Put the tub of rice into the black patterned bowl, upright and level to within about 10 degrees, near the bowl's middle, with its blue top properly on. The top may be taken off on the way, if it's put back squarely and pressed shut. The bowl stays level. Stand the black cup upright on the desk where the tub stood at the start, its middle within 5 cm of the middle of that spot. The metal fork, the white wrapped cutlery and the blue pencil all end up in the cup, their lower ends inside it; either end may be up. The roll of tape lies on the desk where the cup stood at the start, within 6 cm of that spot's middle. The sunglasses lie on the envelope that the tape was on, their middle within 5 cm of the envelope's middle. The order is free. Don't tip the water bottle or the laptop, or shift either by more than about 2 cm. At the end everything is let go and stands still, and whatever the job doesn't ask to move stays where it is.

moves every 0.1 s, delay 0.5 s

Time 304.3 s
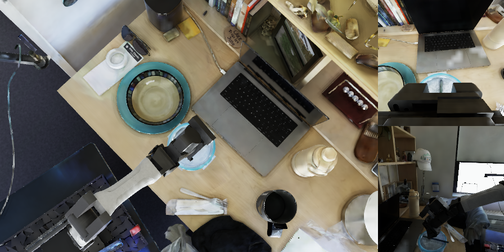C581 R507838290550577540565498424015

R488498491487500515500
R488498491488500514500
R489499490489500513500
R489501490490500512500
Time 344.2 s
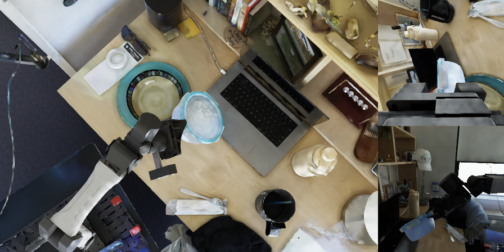C581 R497792299572566521437575482017

R465501548501469501490
R465498548502469500490
R464498548502469500490
R466504544502471500490
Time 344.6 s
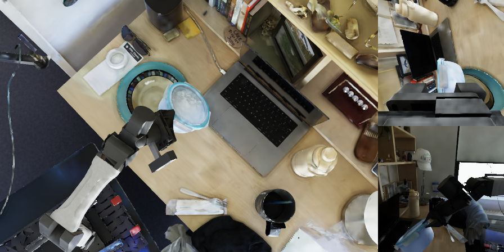C581 R487797307564570532440571464017

R468509539501473501490
R475519529501479502490
R481526521500484502490
R486525514501488502490
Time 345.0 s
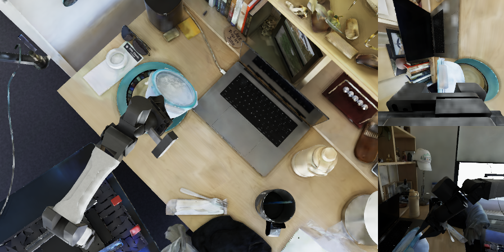C581 R479797319553571546449570450017

R489525511500491502490
R488522508500491503490
R488518507500492503490
R488515507500492503490
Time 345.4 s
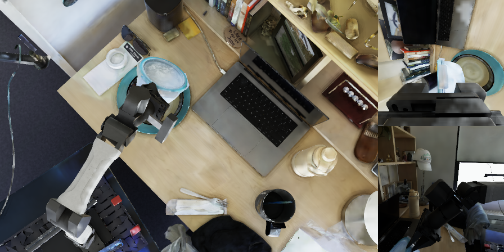C581 R473799328544571555460571442017

R488514507500492503490
R487514506500492503490
R487514506500492504490
R488513505499493504490
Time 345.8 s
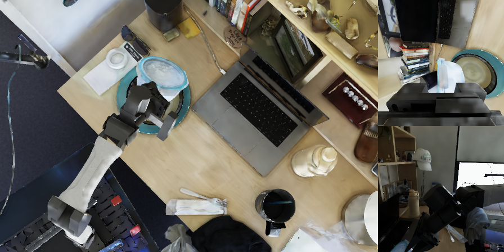C581 R473802329544570557462571441017

R490510504499494503490
R493506503499496502490
R495503501
R497501501
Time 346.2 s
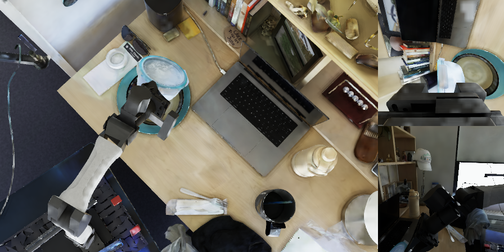C581 R473803330543569558463572441017

hold
hold
hold
hold
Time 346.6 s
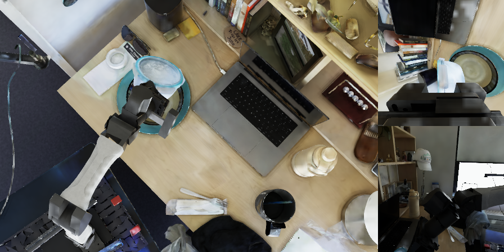C581 R470806331538571560464571439017

R504504499
R507507498
R510510498
R512512497
R510514498
R509514498
R508511497502501499490
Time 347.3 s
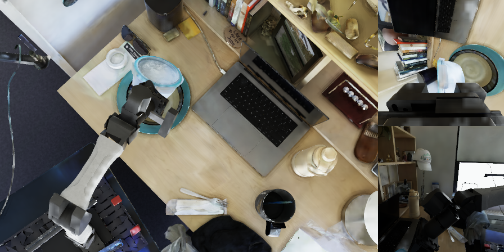C581 R470806331537571560465570438017

R505509497503501499490
R503507495505501497490
R500507490506501496490
R497506485508501496490
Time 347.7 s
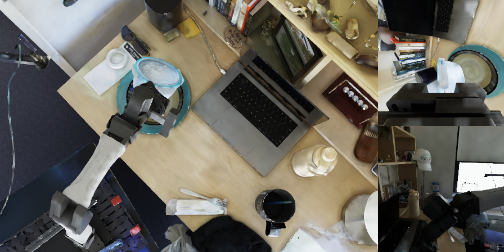C581 R470810331536572559465570437017

R495504482508501495490
R495504482508501495490
R496505484509502494490
R497507485509502494490
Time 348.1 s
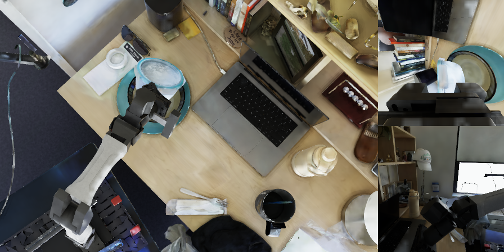C581 R471815332538569562466572440017

R498509486509502494490
R500509486508502494490
R500509487508502494490
R500510487508502494490
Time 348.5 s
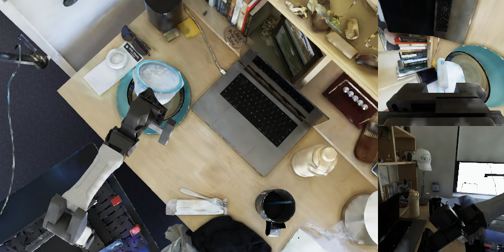C581 R469818328540562568470579446017

R499511487508502494490
R499513486508502494490
R499515485508502494490
R498517485507502494490
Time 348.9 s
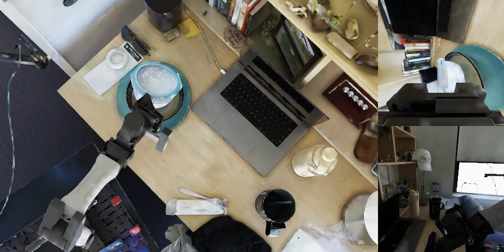C581 R467821325543553573474585454017

R498517486507502495490
R498516488507502495490
R498516490507502494490
R499516491508501494490
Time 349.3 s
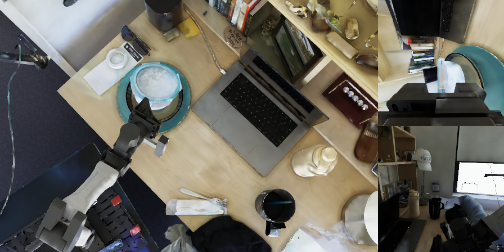C581 R466823322547542578479591464017

R499517492508501494490
R498517492507501494490
R497517492507501495490
R497517491506501495490
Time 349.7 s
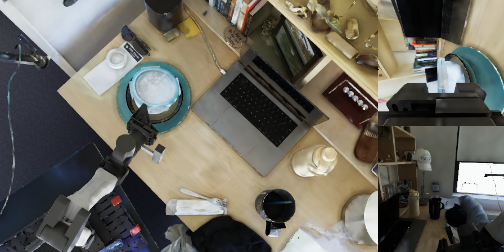C581 R464827318549533581484595472016

R497517492506501495490
R497515492504501496490
R498514493502501497490
R498512494
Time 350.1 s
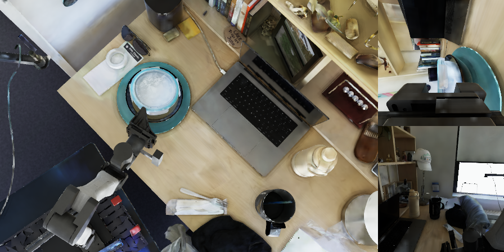C581 R463831316551522583490598481016

R499512495
R499511495
R499511495
R499511495
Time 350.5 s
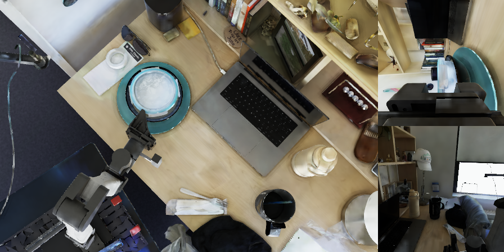C581 R463833315552512585495599490016

R499511495
R499511496497501501490
R500510496497501501490
R500510496497501501490
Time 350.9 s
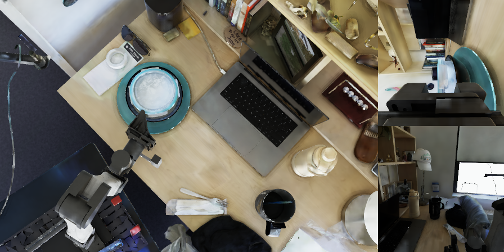C581 R462833315552510585496599491016

R500510497497501502490
R501510498497501502490
R501510499497501502490
R501510499497501502490
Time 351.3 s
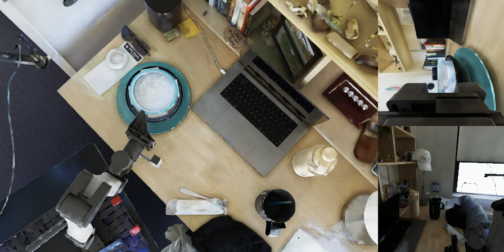C581 R462833314552509585497600492016

R501509499497501502490
R501509499496501502490
R501509499496501502490
R501509499497501502490
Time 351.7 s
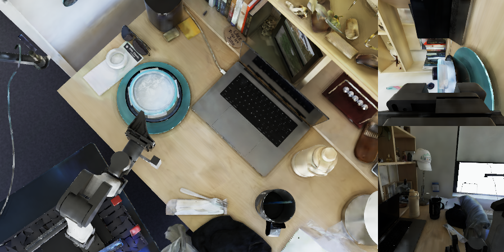C581 R462833314552508585497600492016

R500509499497500502490
R501509499497500502490
R500508499497500502490
R500508499497500502490
R500508499497500502490
R500508499497500502490
R500508499497500502490
R500508499497500502490
R500507499497500502490
R500507499497500502490
R500507499497500502490
R500507499497500502490
R500507499497500501490
R500507500
R500507500
R499507500
R499506500
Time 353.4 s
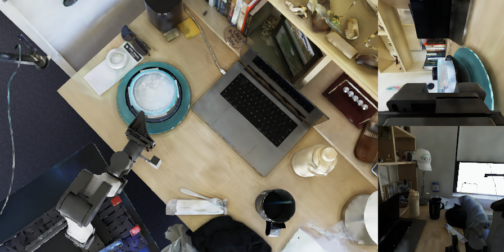C581 R462833314552509585497600492016

R500506500
R500506499
R500506499
R500506500
R500506500
R500505500
